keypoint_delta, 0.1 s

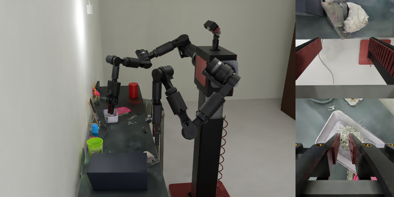R -259 770 1835, -14 98 -16, -74 0 67, 18. L 42 718 1316, -1 100 -2, -9 2 100, 86. Camera 839, 0 34 94, 100 0 0

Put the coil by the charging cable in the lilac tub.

R500492501503499495496499501 L500500500500500501500501501
